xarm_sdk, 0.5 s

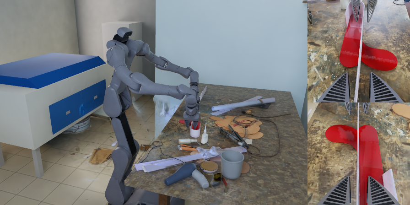R 390 -57 34, -8 50 -86, 98 18 1, 35. L 346 164 34, 17 -65 -74, -97 -26 0, 44. Base. Camera 793 -1760 848, -35 87 -34, 93 37 0
right.set_servo_cartesian([389.7, -56.6, 34.3, 179.5, -30.3, 100.5])
right.set_gripper_position(247)
left.set_servo_cartesian([345.9, 164.2, 33.5, 179.9, -42.1, -74.9])
left.set_gripper_position(310)
base.move(0.0, 0.0, 0.0)

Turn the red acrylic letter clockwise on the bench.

right.set_servo_cartesian([386.7, -56.8, 29.4, 179.8, -30.1, 100.6])
left.set_servo_cartesian([347.6, 163.2, 32.8, 179.9, -42.1, -74.9])
left.set_gripper_position(307)
base.move(-0.1, 0.0, 0.0)
